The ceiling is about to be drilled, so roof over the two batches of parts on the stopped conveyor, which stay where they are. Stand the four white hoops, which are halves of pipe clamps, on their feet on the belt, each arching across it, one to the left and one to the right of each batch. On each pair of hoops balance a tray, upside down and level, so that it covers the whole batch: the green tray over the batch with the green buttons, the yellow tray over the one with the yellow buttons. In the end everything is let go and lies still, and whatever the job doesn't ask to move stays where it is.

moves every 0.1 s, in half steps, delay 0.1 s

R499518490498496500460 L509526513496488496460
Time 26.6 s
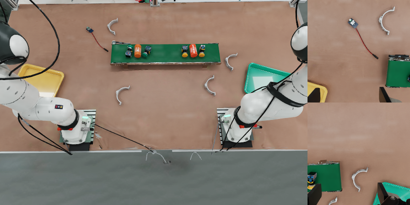C573 R639666451500600498600500497088e637601333 L375657442501600497600500507089e374600327

R498534482494492499460 L517552526495474489460
R496538477494490499460 L521560530495472487460
R497548474494490497470 L524572541493468485470
R495552471496488498487 L524576543494464483485
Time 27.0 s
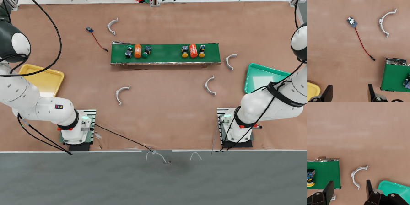C573 R639671448500600494600500500048e637601333 L377664445505600495598496519048e374602330

R495550469496488498494 L524570543496466483493
R496558459496486496500 L524570545494462481500
R495564451494484495500 L526572545494458481500
R497550455496486496500 L518554536496464483500
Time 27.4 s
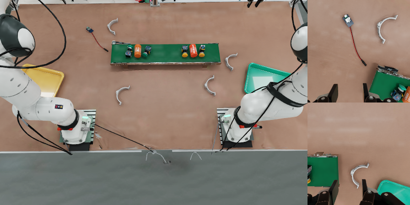C573 R638681445500600490600500505041e636601332 L381676451514599493592490537042e373605337

R499554452497486494500 L518552536496464483500
R499558450497484494500 L520552536494460481500
R501546456499486494500 L517538530495466485500
R501554452499486494500 L517544530494464483500
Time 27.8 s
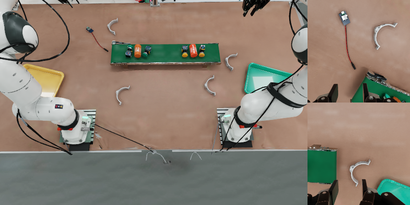C573 R637691439501599486599500510041e636601331 L384685456522597493583485553042e373608342

R501558450497484494500 L519546532494460481500
R502546458499486494500 L515536528496466483500
R501552454497486494500 L513542528496464483500
R501558454497484494500 L515544528494460483500
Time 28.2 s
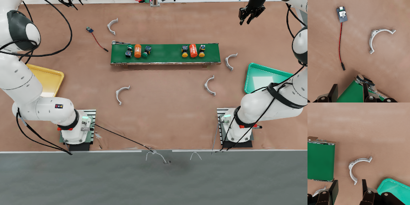C573 R636700433502599483599500515041e636600330 L387692460530595494572481567042e372611345

R500546460499486494500 L514534524495466485500
R501552456497484494500 L516538524494464483500
R501558454497484494500 L517540528494460481500
R502546462499486494500 L512532523493466485500
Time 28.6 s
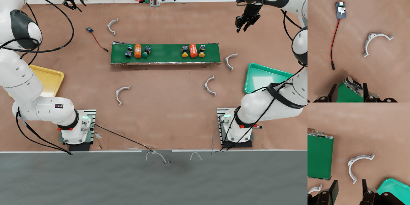C573 R635710428504598480598500521041e635600330 L389699463538592498557479580042e372613348

R500554458498484496500 L512538523493464485500
R501560456496484496500 L515540526494460483500
R502548464496486496500 L514532522495466485500
R500556462497484494500 L514538522494464483500
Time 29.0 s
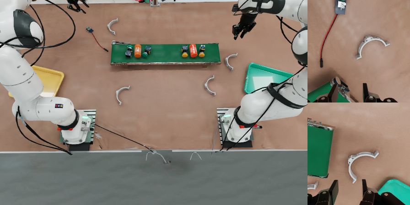C573 R635719421506597477597500526041e635600330 L391705467544590502540478589042e371614350

R500564462497484494500 L513540526492460481500
R499554470496486496500 L510532523494466483500
R498564466494484495500 L511540525494464483500
R500568466494482495500 L515542528494460483500
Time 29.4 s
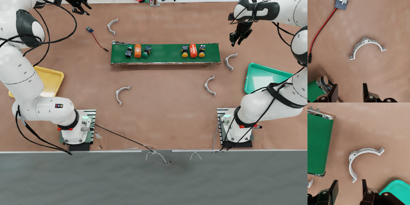C573 R634728416508596474595500530041e635601331 L393711470550586507523479595042e371616352

R501556474496484496500 L514534524495466485500
R499562470494484495500 L517542526494462483500
R497566468494482495500 L523548531492456481500
R498568466492482495500 L526560537490450479500
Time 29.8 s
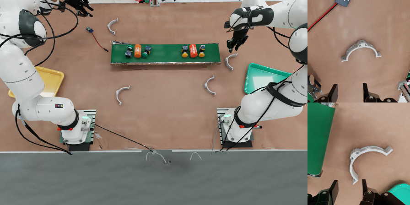C573 R634737411511595471593500536041e635602334 L395718474555583514503481598042e371619354

R498570466492480497500 L528572539490448477500
R498548478494484497500 L530578543490450479500
R501526490498488498500 L529582545490452479500
R502508500500492498500 L524560537492462483500
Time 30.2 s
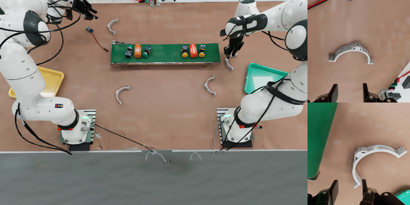C573 R633746406513594468591502541041e634604338 L399730480558578525476487596042e372623358

R504498504502494498500 L524558539493464485500
R504496504502494498500 L522552542495466485500
R504496504502494498500 L523550547495468485500
R502496502 L520540540497476490500
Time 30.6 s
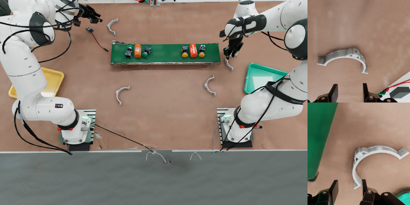C573 R633746406514594468590501543041e634604339 L402740484559575532460493591042e373628362

R502496502 L518534538497478490500
L514528538499478490500
R502496500 L512522535499480492500
R502496498 L511518531499482492500
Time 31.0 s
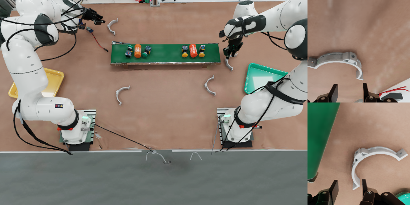C573 R633746406515594469590501544041e634604338 L404746487558573536451497587042e373632365

R502496498 L511514527499484492500
R502496498 L511512527501486494500
L509512525501486494500
L511512525501488494500
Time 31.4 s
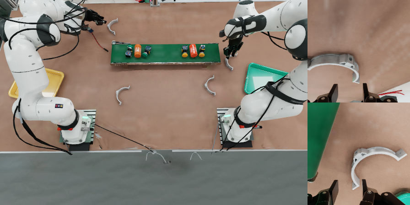C573 R633746407515594469590500544041e634604338 L405748489558572538446499584042e374635367

R500500496 L510512523499488494500
R500502496 L508506521500490496500
R500502496 L506502519500492496500
L506498517502494496500
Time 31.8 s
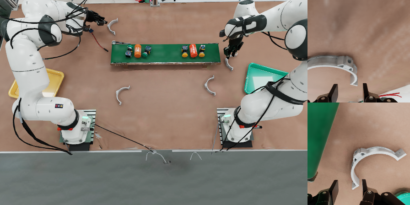C573 R633746406515594469590501544041e634604338 L405750490557572539443500582042e374636368

L507496515
L505494515
L505496513
L503496510
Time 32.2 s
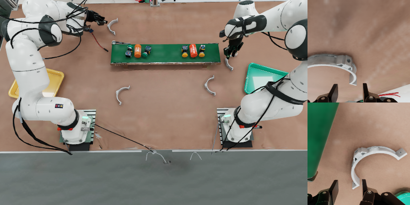C573 R633746406515594469590501544041e634604338 L405750491558571540442500582042e374637368

L503500508
L502500504
hold
hold
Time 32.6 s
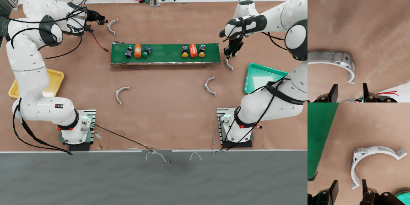C573 R633746406515594469590501544041e634604338 L406750492558570541441500581042e374637368

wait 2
R505526488 L506508503
R510554479 L511514507
R510554479 L511514507
R510550485 L515522512
R507542495 L518526516
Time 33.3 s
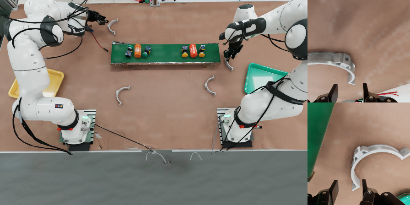C573 R635751403515594469589501545041e635604339 L407752492558570541442500581042e375639369

R504530502 L522530520
R501524506 L526534523
R501520506 L526534523
R503520506 L524532523
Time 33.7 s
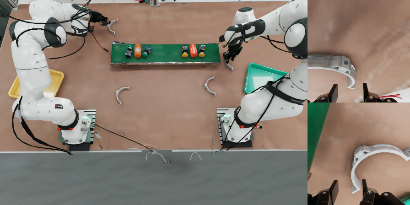C573 R635753402515594469589501545041e635605340 L411756494558570541442500582042e376643371

R504520504 L522530522
R504520504 L520526522
R504534500 L518522520
R506542499 L514518518
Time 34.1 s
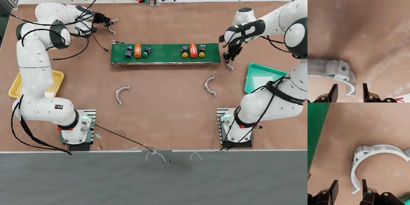C573 R635753402515594469589501545041e635605340 L414760497558570541442500582042e377648373

R506544497 L510514515
R508544497 L507510511
R508540499 L505508509
R508538499 L503506506
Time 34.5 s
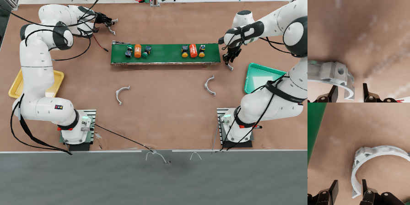C573 R635757401514594469589502546041e635606342 L416762499558570542442500581042e378651374

R508536499 L504504504
R508536499 L504506504
R508536499 L504506502
R508530501500504496500 L504506502
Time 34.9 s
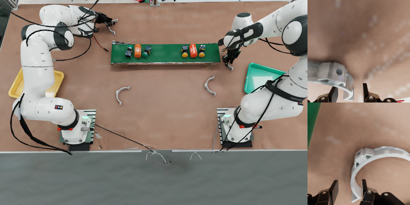C573 R636760400514594469589502546041e635607344 L416763499558570542442500581042e379652374

R506526503500506496500 L502504502
R506520505500506496500
R506518505500506496500
R506516505500506496500
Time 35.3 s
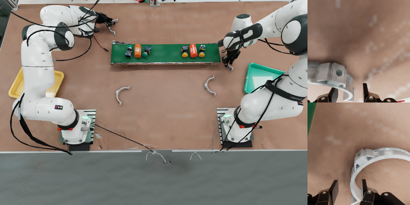C573 R636761399514594469588502547041e635607344 L416763499558570542442500581042e379653374

R506516505500506496500
R504516504
R501512506 L498504498
R497508506
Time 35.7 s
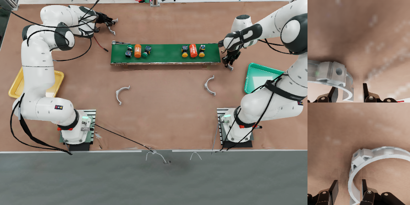C573 R637763399515594469590501544041e636608346 L417763499558570542441500581042e379653375

R497502508500500500460 L498502500498502502460
R497498508500500500460 L498500500498500502460
R499496506500500500460 L498500500500500500460
R500496502500500500475 L500500498500500500475
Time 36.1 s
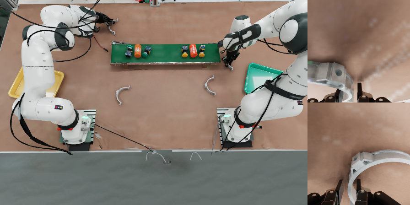C573 R636764400515594469590500544008e635609347 L416763500557571541441500581010e379653375

R500498498500500500491 L500500498500502500490
R500498496500500500493 L500500498500502500491
R500498496500500500493 L500500498500502500491
R500498496500500500493 L500500498500500500491
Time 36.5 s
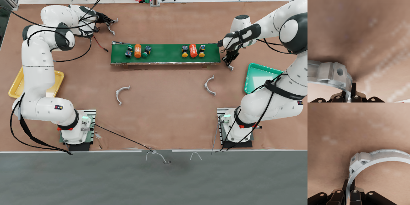C573 R636764400515594469590500544007e635609346 L416763500557571541441500581009e379653375

R500498496
R500498496
R500498496
R500498496
R500498496
R500498496
R500498496
R500498496
R500498496
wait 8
